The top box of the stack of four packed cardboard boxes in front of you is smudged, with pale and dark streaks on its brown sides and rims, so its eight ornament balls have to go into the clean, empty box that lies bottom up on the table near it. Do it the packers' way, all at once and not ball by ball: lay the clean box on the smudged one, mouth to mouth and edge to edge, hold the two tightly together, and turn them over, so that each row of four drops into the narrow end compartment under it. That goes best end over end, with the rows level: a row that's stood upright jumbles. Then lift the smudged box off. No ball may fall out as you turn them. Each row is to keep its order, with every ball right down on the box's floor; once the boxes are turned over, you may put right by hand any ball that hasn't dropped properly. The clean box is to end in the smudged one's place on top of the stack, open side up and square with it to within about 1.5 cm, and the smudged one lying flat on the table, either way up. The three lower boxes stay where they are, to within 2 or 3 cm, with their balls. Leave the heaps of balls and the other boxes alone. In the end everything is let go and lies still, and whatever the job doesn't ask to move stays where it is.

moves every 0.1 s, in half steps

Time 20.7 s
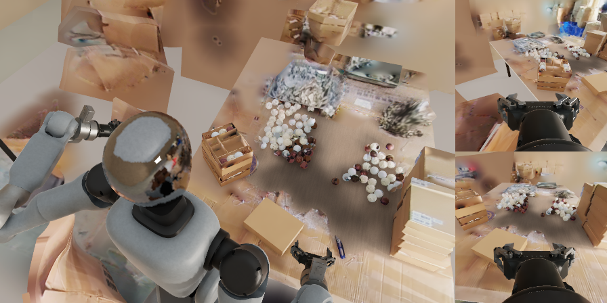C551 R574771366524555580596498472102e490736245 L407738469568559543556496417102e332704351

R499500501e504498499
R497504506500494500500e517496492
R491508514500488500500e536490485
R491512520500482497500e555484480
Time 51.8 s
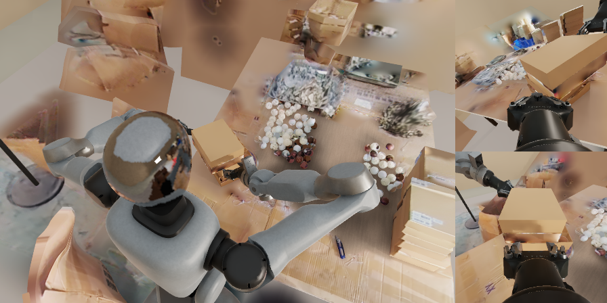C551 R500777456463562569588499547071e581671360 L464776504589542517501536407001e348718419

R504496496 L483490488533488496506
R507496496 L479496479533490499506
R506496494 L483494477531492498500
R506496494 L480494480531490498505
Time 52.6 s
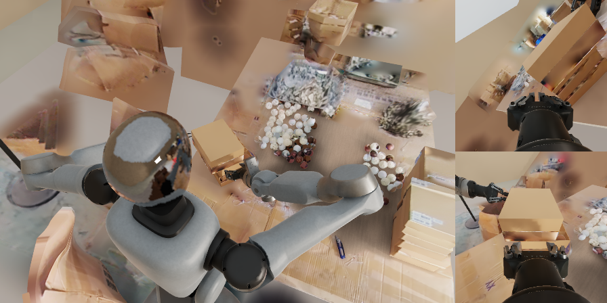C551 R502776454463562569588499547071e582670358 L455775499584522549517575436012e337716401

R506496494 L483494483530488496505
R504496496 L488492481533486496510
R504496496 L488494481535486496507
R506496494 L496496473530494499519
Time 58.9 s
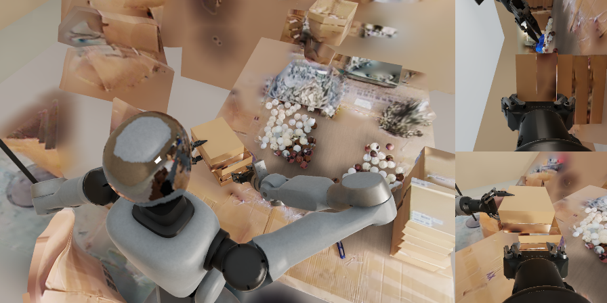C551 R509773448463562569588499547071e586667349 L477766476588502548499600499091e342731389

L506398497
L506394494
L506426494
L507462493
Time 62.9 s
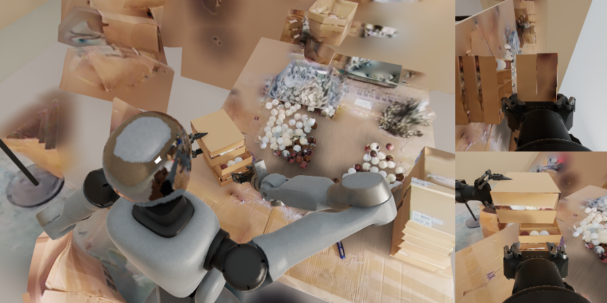C551 R509773448463562569588499547071e586667349 L478755476588501548501400500091e351745373

L500528503
L500526500
L500524500e496496513
L500518500e493492515
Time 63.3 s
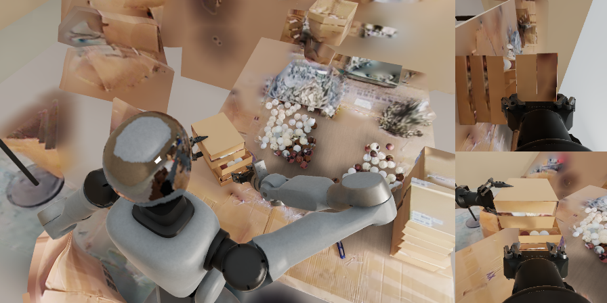C551 R509773448463562569588499547071e586667349 L478760475588501548501400500091e351745373

L499516501500502500490
L499516501
L500516503
L500516500
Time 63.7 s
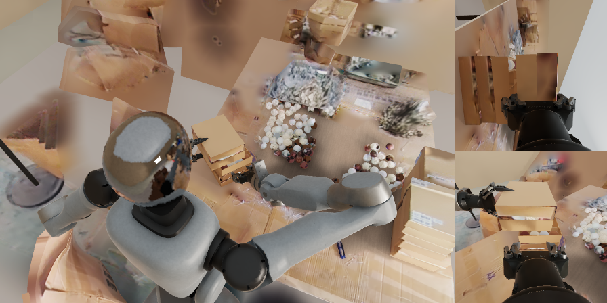C551 R509773448463562569588499547071e586667349 L478763476588501547501400500091e351745375

L500512500
L500512500
L500510500
L500510500e497496508
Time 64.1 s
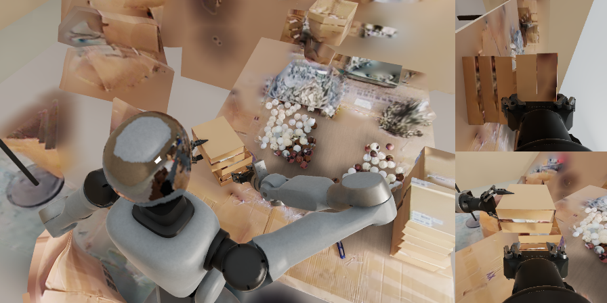C551 R509773448463562569588499547071e586667349 L478766476588501547501400500091e351745375

L501508499e496496510
L501508501
L501508501
L499508501
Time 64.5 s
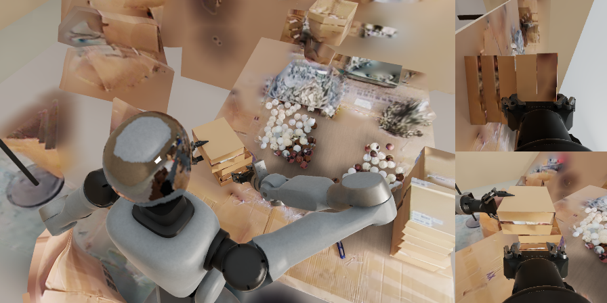C551 R509773448463562569588499547071e586667349 L478768475588501547501400500091e351745376

L500508500
L500508500
L500506500
L500506500
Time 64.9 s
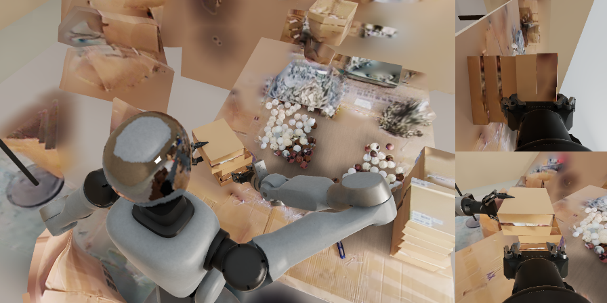C551 R509773448463562569588499547071e586667349 L478769476588501547501400500091e351745376

L500506500e498498510
L500506500e498498510
L500504503501500499514
L501500501501500499511
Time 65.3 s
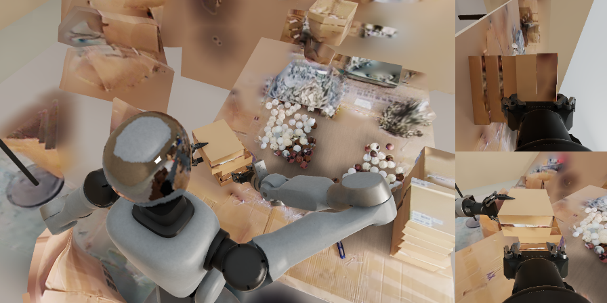C551 R509773448463562569588499547071e586667349 L478770476588500547501400500094e351745377

L500500500501500499510
hold
hold
hold
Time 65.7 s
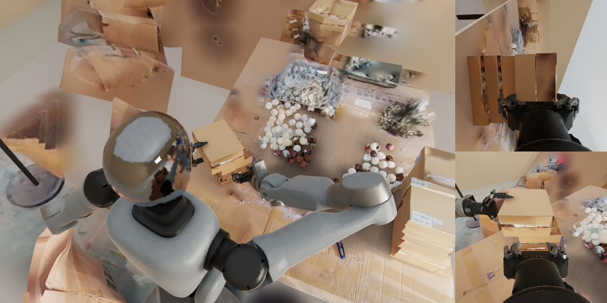C551 R509773448463562569588499547071e586667349 L478770476588500547500400499101e351745377

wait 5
L497500497
L493502493497502500500
L485502487
L476498487
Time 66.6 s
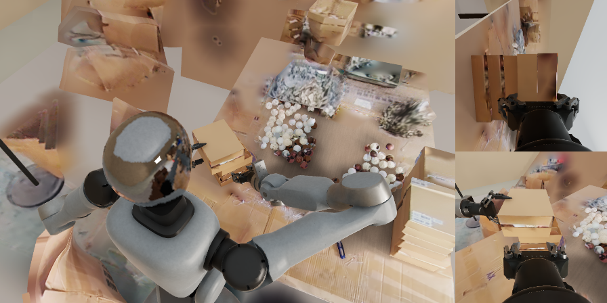C551 R509773448463562569588499547071e586667349 L476771474589500546500400501101e349743376

L475498486
L473498487
L475498486
L475498486e477472497
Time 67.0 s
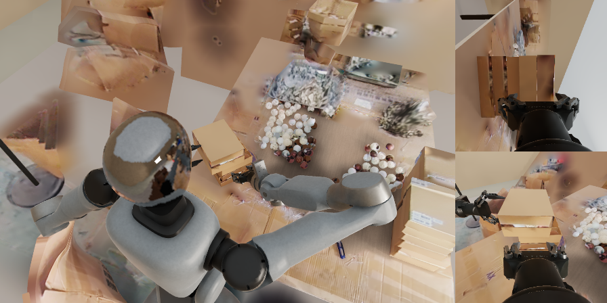C551 R509773448463562569588499547071e586667349 L470771471589500546500400501101e346740373

L475498486e477470500
L478498488
L489498494500500500460
L497496497501500499460
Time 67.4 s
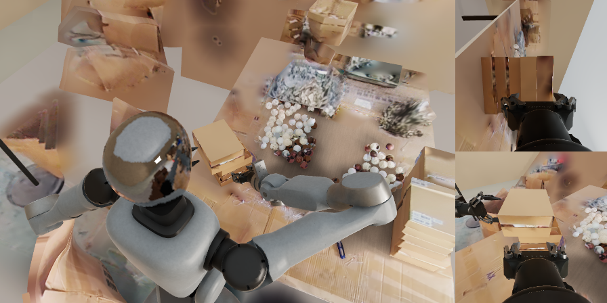C551 R509773448463562569588499547071e586667349 L467771469589500546500400500083e343736373

L500496500501502499460
L500500500500500500472
L500500500500500503485
L501500499500500500493
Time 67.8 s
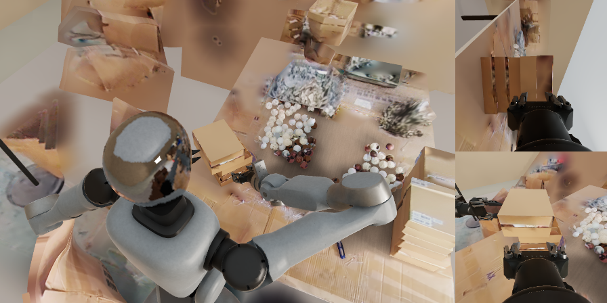C551 R509773448463562569588499547071e586667349 L467771469589500546500400500047e343736373

hold
hold
hold
hold
L510500504
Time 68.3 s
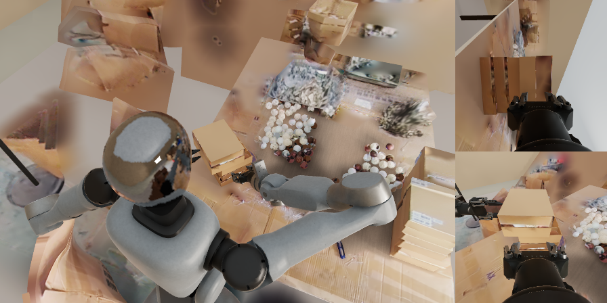C551 R509773448463562569588499547071e586667349 L467770469589500546499400500046e343736373

L521500510
L525498514
L525500514
L525502514
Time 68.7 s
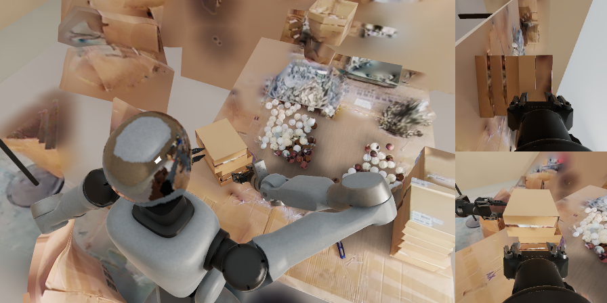C551 R509773448463562569588499547071e586667349 L472770472589500546500400500046e346740376

L525502514
L525502517
L524500516
L520500514
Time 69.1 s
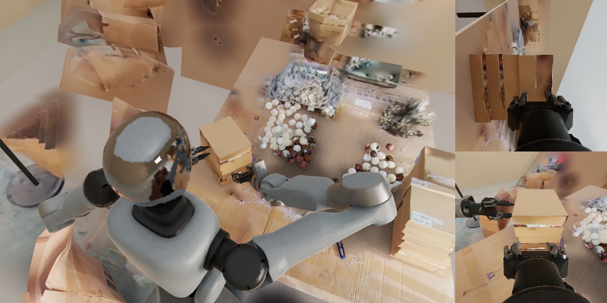C551 R509773448463562569588499547071e586667349 L478770474589500546500400500046e349743378

L515500510
R500498503 L496502510
R500496506 L479502510
R501496507 L470500512
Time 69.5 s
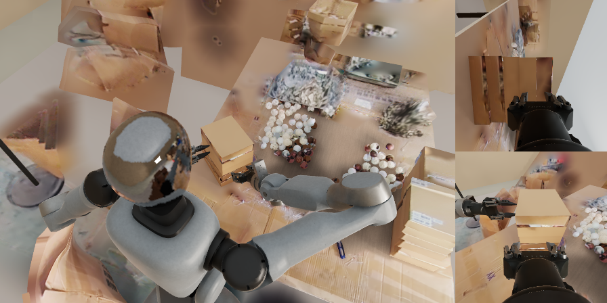C551 R509773448463562569588500547071e586666349 L476770476589500546499400500046e349743379

R501496507 L472498511
R501496507 L476498515514502509493
R500494508 L480496522525504514493
R501496507 L486494522520502512495
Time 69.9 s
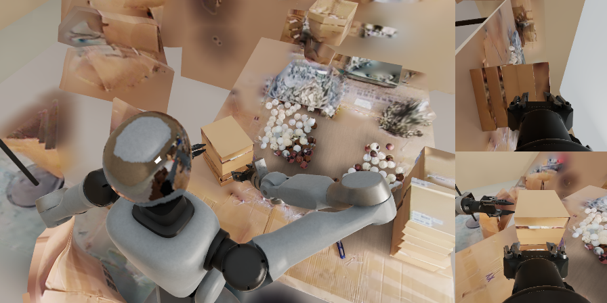C551 R509772450463562569588500547071e586666349 L472770479590501544506401490040e347740382

R500496506 L487494521518502510492e490482527
R500496506 L487492524522504512493e490482530
R500496508 L485494528521504513495
R503496509 L484492529522504512491
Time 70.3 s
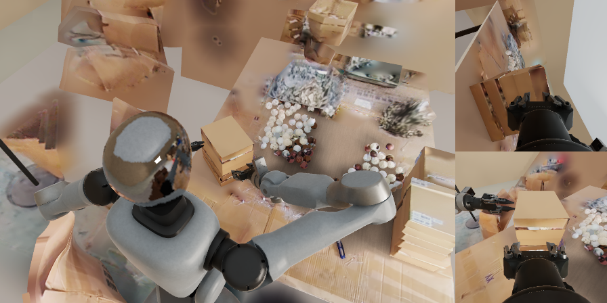C551 R509771451463562569588500547071e585666349 L470769483591502541513404475032e345737387

R501496507 L484492529524504513492
R501496507 L483492531522502512494
R500496508 L483490528522502512491
R500494508 L483492528524504513493
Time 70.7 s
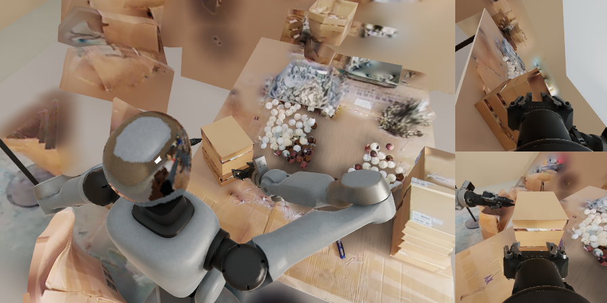C551 R509771452463562569588500547071e585666350 L467768487592504539521411459022e344734392

R500494508 L484490529524504513495
R501496507 L484492532522504512492
R501496507 L484492529522504512492
R501496507 L484492529524502513494
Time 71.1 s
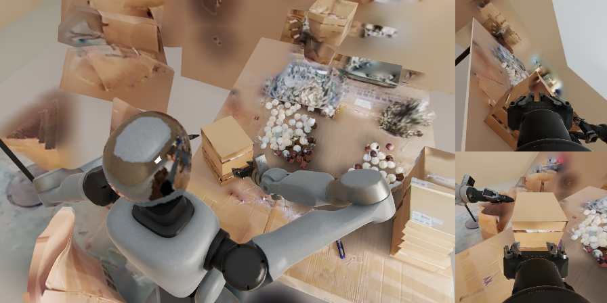C551 R509770453463562569588500547071e585665350 L465766492593505537526420446014e344732396

R500494508 L487492527525504514494
R503496509 L490490530528506515500
R501496507 L493492524521504510500e503498514
R501496507 L497496520521504510500e504498513
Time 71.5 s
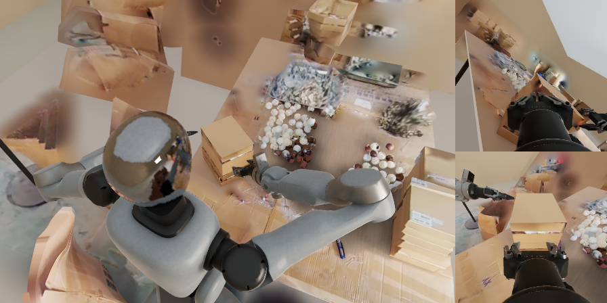C551 R510770454463562569588500547071e585665350 L463765497593508535531434432006e344729400

R500496506 L498494521527506513500
R500496506 L502494525525514517500
R500496506 L507496524521520519500
R501496507 L510496524521520519493
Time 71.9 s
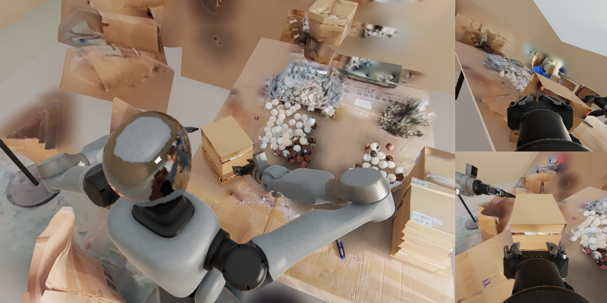C551 R510769455463562569588500547071e585665351 L464764501596515526529453417004e346726409

R501496507 L511498523520520517493
R501496507 L515500519520520517500
R500494508 L518500521522520517500
R500494508 L522500517522522517500
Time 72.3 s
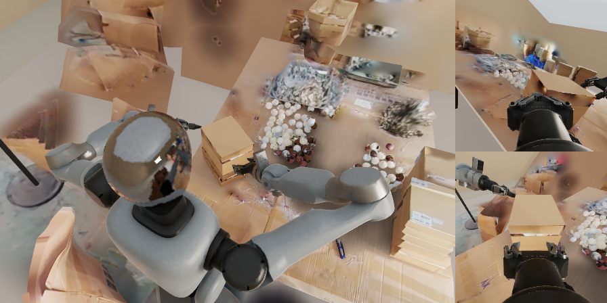C551 R510769456463562569588500547071e584665351 L468765503596523515522468408000e350724418

R500494508 L521498519521522519500
R501496507500502500500 L521496519520522517500
R501496507 L522498517518520516500
R500496506 L514500511511512509500
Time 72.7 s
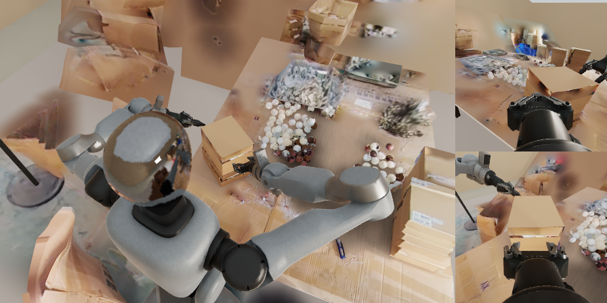C551 R510768457464562570589500547071e584664351 L473765507594535503508485401000e358724428

R500496506 L514498509513514510500
R501496507 L515504507518518516500
R501498504 L514492509515512510500
R501498504 L511496506507506504500
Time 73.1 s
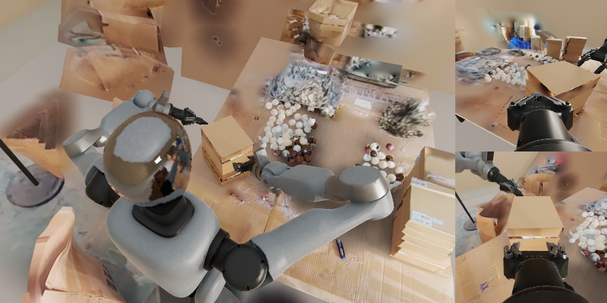C551 R510768457464562570589500546071e584664351 L475765508590543498500496400000e362724432

R501498504 L514502503503506503500
R500496506 L515498504503504503500
R499496504 L513498504503504503500
R499496504 L513498504
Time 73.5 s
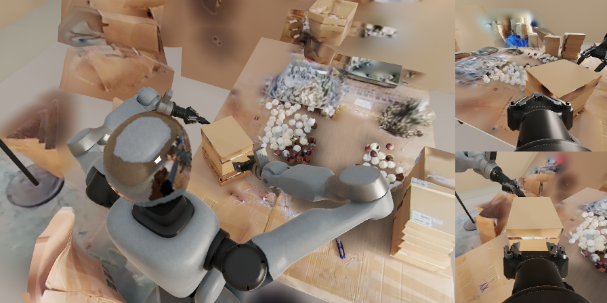C551 R510767458464562570589500546071e584664352 L478765509589545496497498400000e365724435

R501498504 L513500504501502501500
R501498504 L508502503503502503500
R500498503 L508498503
R499498504 L510498502501504501500
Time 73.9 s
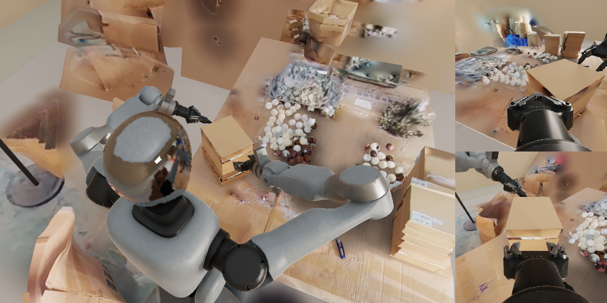C551 R510767458464562570589500546071e584664352 L480765509589546495495499400000e367725436

R499498504 L508500500
R500498503 L508500503503502500500
R501498501 L507502502503502503500
R500498503 L508500503
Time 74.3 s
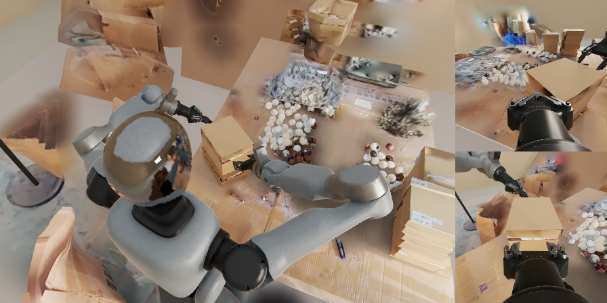C551 R510767459464562570589500547071e584664352 L482765510588547495494501400000e369725437

R501498504 L508498503501502501500
L508500503501502501500
L508500503501502501500
R500498503 L507500502501502501500
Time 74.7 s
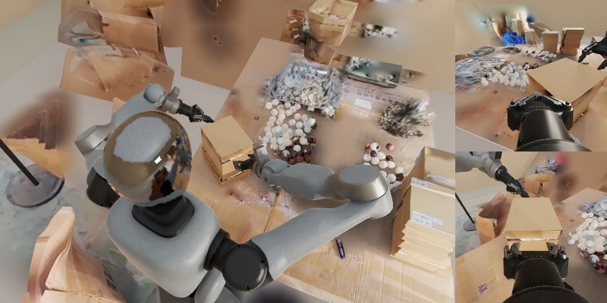C551 R511767459464562570589500546071e584664352 L484765510587548494493502400000e371725438

L506500500
hold
hold
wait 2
R499500504 L499500496
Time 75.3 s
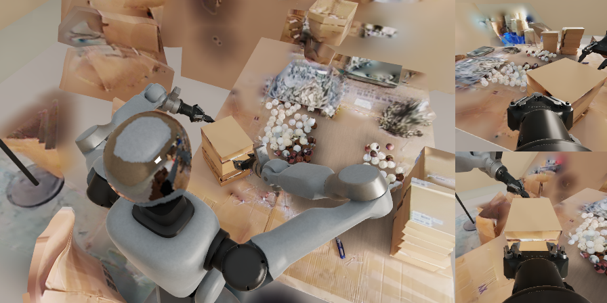C551 R511766460464562570589500546071e583664352 L484765510587548494492502400000e371725438

R496500510500496500500 L499500490500498500500
R494500511 L497500489
R498502513 L497498489503498500500
R497502508499498501500 L500496492
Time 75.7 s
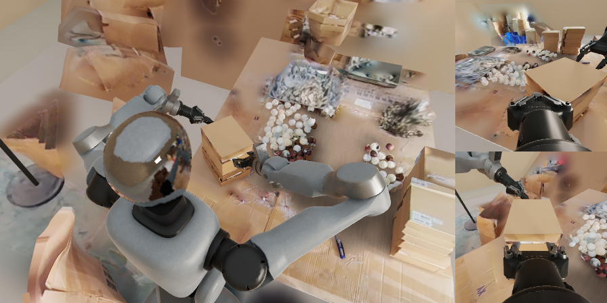C551 R510766462462562569588500548071e583664354 L484766508587549496494502400000e369725437

R496502507499496501500 L499496490500498500500
R500502506 L500496494
R497502506 L499498496
R496502507 L502498493
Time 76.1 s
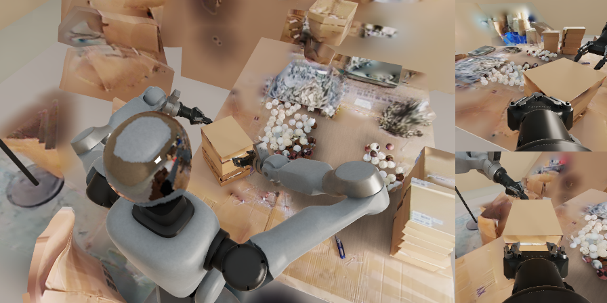C551 R509766463461562568587500550071e582664355 L484765507587549496495502400000e368725436

R494502506 L500498494
R497500503 L503498494
R494498503 L504498490
R493496504 L507498487
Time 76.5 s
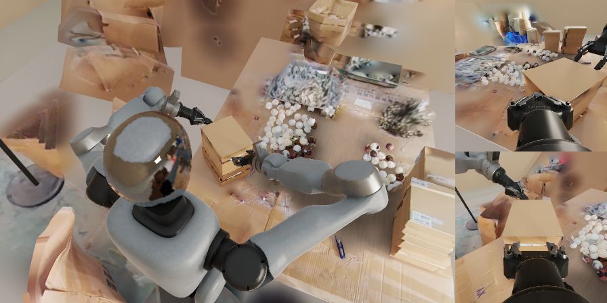C551 R509766464461562568587500549071e582664355 L484765507587549498496503400000e367725436

R491494506 L507498485
R491490506 L510500482
R491490506 L512500480
R491490506 L510498482
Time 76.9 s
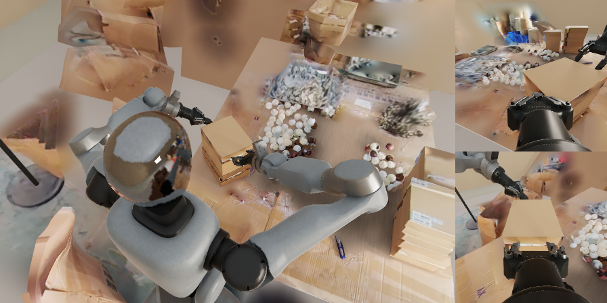C551 R509766464462563568587500549071e582663356 L484765507587549499497503400000e366724435

R491490506 L509498480
R491490506 L509498480
R491490506 L510498482
R491490506 L510500482
R491490506 L510500482
R491490506 L510498482
R491490506 L510498482
R491480506 L510490482
R491472506 L510480482
R494458503 L510464476
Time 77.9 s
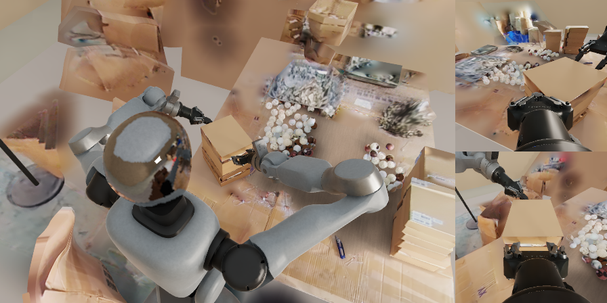C551 R509764464462563567587500549071e582662355 L484764507587550499497503400000e366724435

R496452499 L512456472
R497464489 L513468465
R499480482503496500500 L513486456500504497500
R500490477 L512498449
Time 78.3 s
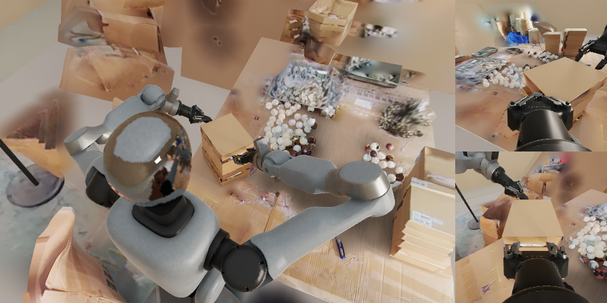C551 R509760460461563567587500550071e583659351 L484759503587549500498503400000e362722434

R500492477 L513496448497504497500
R500492477501496501500 L515494449
R502490476 L515492449
R502490476 L513492448499504499500
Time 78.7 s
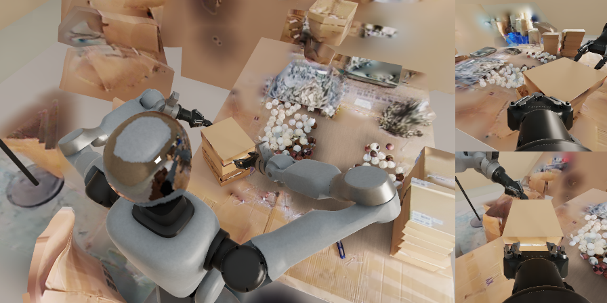C551 R511760455460564566586500552071e584658346 L485759497587549500498502400000e359721431

R499490476504496501500 L512492449
R499490487 L512494461
R499490487 L512494461e490506487
R499492482 L512496455497502497500e487504484
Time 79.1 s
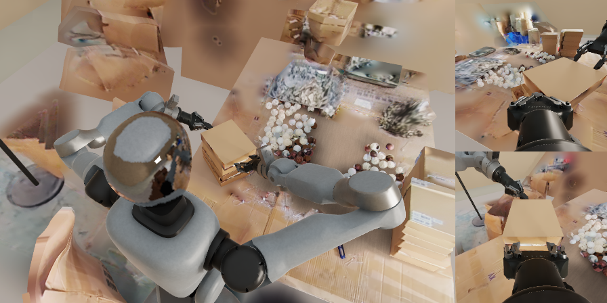C551 R512760450459563566585500553071e586658342 L485759493587549500499502400000e356720429

R500492477501496501500 L513496451
R500492477 L512496449
R500492477 L512494449
R500494475503496500500 L511496448
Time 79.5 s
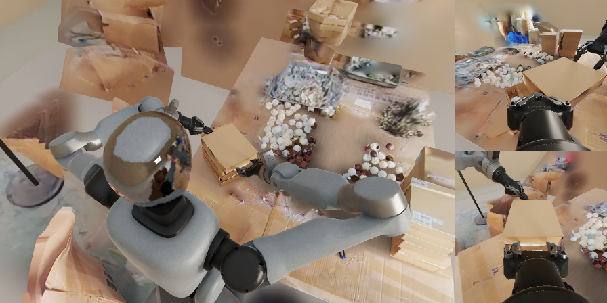C551 R513760446458564565584500554071e587658338 L485759488587549501500502400000e353719426

R502492476 L512494449497504497500
R500492477 L512492449
R497492486 L510494462
R499492487503498503500 L510494462
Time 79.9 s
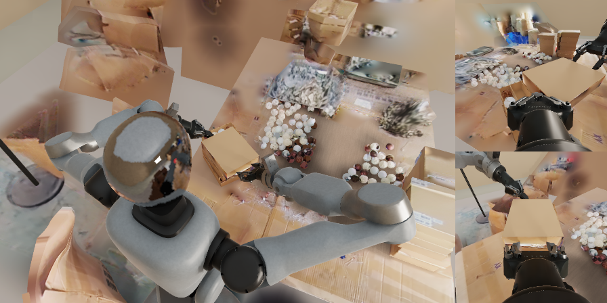C551 R514760440458564564583500555071e588657333 L486759482587549501500501400000e350716424

R500492483503496503500 L510494456499502496500
R500492477 L511494451
R500492475501496501500 L511494448
R500492475 L511492448
